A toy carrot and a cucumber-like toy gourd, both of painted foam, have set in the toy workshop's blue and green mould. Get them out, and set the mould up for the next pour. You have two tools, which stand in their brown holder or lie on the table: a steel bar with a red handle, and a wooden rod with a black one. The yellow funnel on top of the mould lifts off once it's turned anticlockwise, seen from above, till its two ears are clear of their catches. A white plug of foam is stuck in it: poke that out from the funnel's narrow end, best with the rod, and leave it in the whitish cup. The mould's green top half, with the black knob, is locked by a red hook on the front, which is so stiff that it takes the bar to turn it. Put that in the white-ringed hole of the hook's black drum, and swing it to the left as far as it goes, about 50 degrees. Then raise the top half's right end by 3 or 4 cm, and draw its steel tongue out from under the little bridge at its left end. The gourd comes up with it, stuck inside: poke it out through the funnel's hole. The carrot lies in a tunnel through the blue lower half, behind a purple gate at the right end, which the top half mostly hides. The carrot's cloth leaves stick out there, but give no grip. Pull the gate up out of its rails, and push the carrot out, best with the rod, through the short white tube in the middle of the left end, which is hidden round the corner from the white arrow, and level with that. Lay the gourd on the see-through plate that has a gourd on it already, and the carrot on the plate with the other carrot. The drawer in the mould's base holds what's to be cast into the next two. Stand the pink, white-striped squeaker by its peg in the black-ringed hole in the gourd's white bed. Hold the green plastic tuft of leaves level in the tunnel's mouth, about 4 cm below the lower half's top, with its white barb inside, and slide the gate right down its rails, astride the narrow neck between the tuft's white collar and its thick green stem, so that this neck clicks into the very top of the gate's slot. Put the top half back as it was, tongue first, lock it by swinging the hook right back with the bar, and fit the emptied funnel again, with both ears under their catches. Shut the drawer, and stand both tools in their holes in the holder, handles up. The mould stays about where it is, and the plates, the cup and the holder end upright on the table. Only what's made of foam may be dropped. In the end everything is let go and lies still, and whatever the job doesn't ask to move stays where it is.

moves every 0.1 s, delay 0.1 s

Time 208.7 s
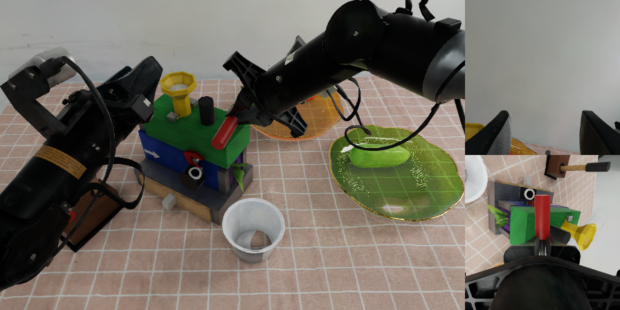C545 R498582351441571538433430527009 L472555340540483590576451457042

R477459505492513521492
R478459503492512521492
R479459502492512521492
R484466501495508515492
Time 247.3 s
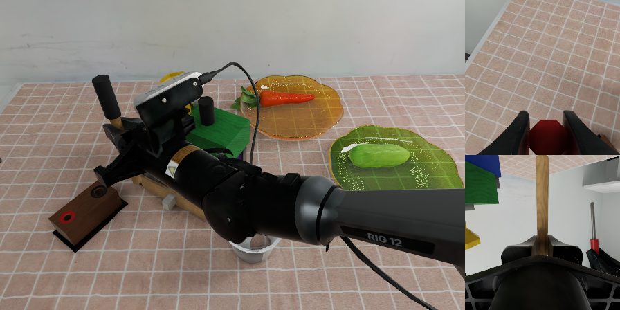C545 R458575339424510564435495424013 L411559333473567570593500536019

R537478491493500496490 L520532505494511499490
R538480490494501496490 L523536504493512498490
R540483490494502496490 L523538503493512498490
R540486489495502495490 L523539503492512498490
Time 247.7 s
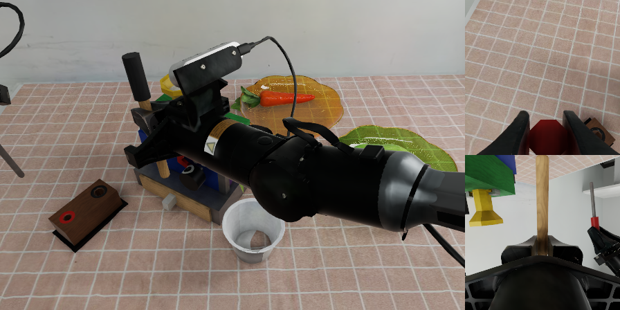C545 R470568336425518564434492425013 L417567334482570569597501525019

R542488489495503495490 L518536502493509498490
R543490489495504495490 L514532502495507498490
R543491489495504495490 L511528501496505498490
R543494489495505495490 L508524501497503499490
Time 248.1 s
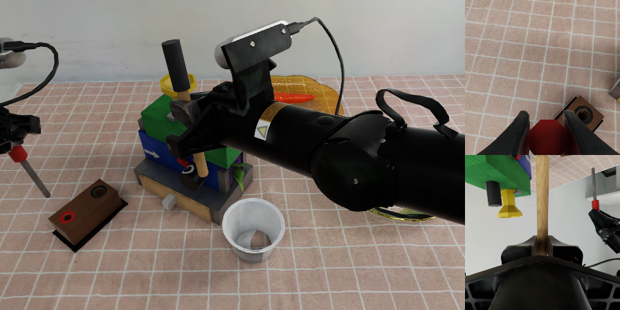C545 R484563333429526565431492428013 L422578334490575566599501514019

R543496488494506495490 L505520501
R543498488495507495490 L502518501
R544500489495509495490 L500517501
R545502490495510495490 L500518501
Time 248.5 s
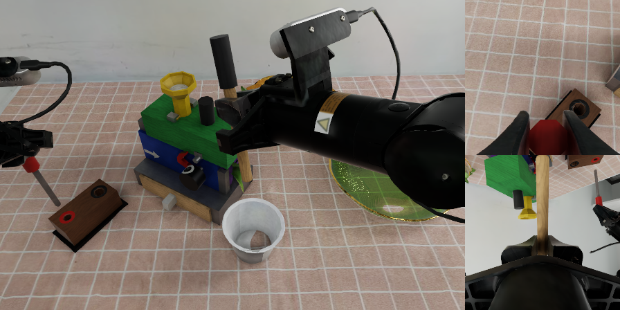C545 R498561329434534567426491433013 L424583334492575565599501511019

R545503491495510495490 L500518501
R546505492495511495490 L500514501
R545507492495511495490 L500510501
R545508493495512495490 L500507500
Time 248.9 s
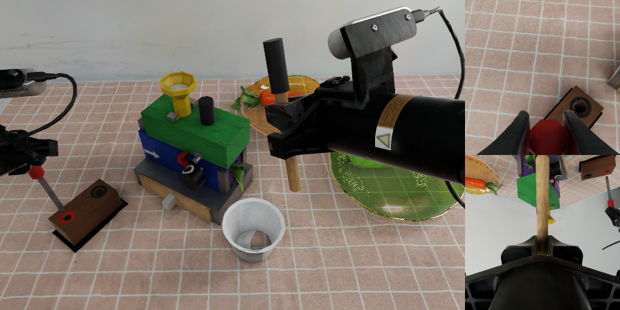C545 R513561326445541572419492442013 L424586334492575565599501511019

R546509493496512495490 L500506500
R546509493496513495490 L500506500
R546509493496513496490 L500506500
R546509493497514496490 L499506500
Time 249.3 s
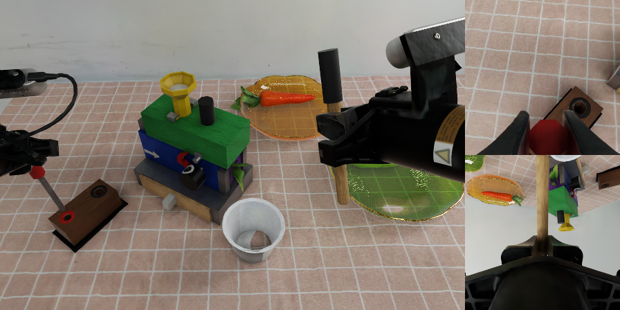C545 R528564324457547577411494454013 L424586334492575566599500512019

R546508492497515496490 L499506500
R544507493498514497490 L499506500
R532505495499510498490 L499506500
R527505495499509498490 L499506500
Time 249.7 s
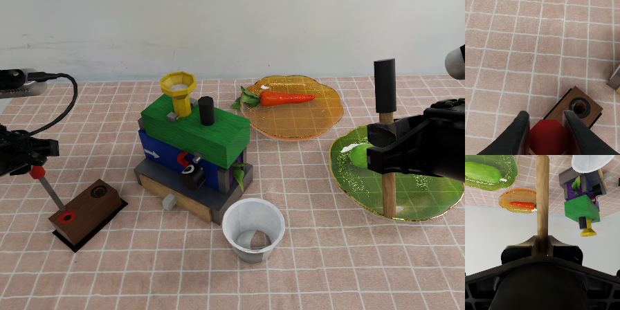C545 R542566322471551581405496468013 L424586334492575565599500512019

R523504495499508498490 L499505500
R523504495499508498490 L499504499
R521503496500507498490 L500502499
R517503496500506499490
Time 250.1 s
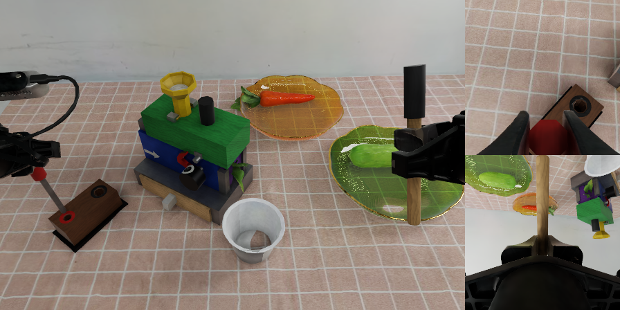C545 R548567320478552582403498476013 L424587334492576565599500512019

R514503497500505499490
R513502497500504499490
R513502498500504499490
R512502498500504499490
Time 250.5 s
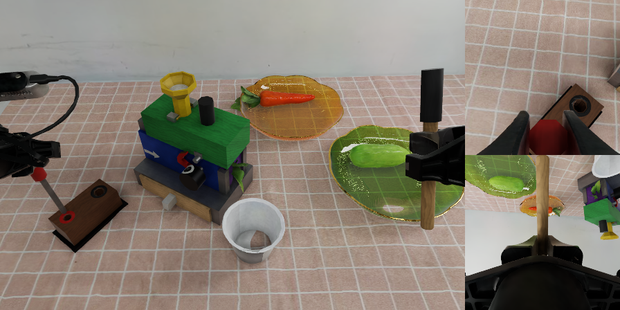C545 R552567319482553583402498481013 L424587334492576565599500512019

R511503497500504498490
R508502498500503499490
R506502499
R503501499
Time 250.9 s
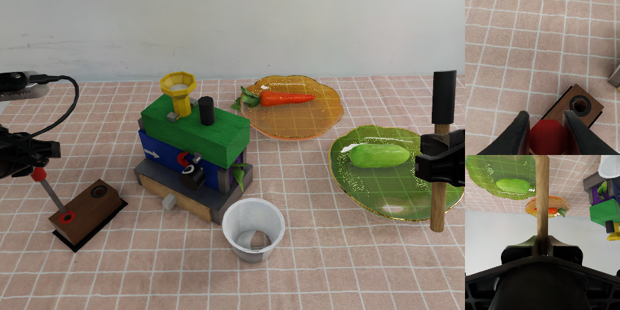C545 R555568319486553584401499484013 L424587334492576564599500512019

R502501499
R502501499
R502501499
hold
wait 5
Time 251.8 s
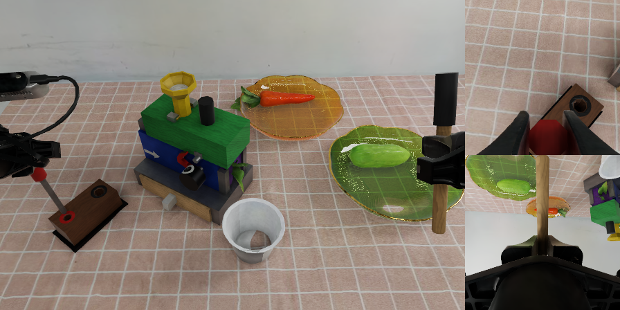C545 R556568318486553584401499484013 L424587334492576564599500512019

hold
L500504501499500500490
L500507501498500500490
L500510501497500500490
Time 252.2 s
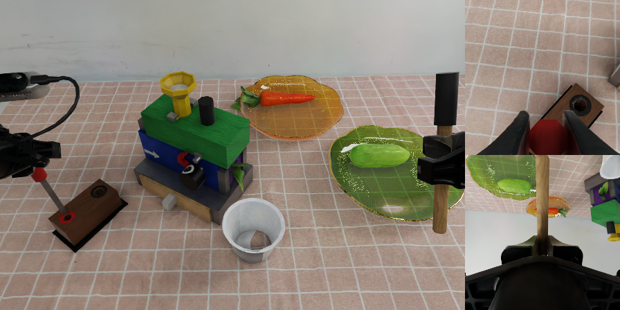C545 R556568318486553584401499484013 L424588334492576564599500512019

L500510502497500500490
L500510502497500500490
L500510502497500500490
L500510502497500500490
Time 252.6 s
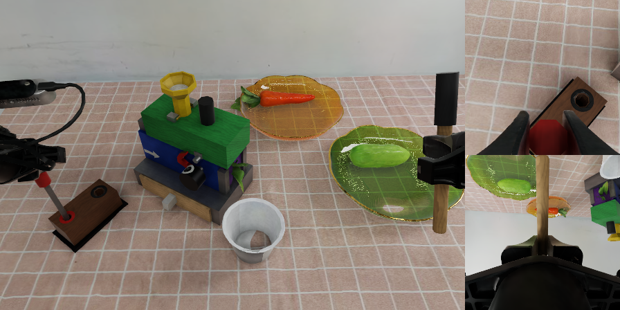C545 R556568318486553584401499484013 L425591335492579561599500512019

L500510502497500500490
L500513500499500500490
L500514499502500500490
L500514498503500500490
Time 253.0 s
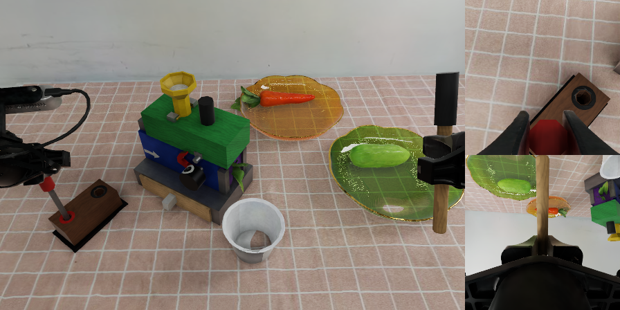C545 R556568318486553584401499484013 L425595335492580559599500512019

L500508499
L500505499503500500490
L500505499503500500490
L500506499504500500490
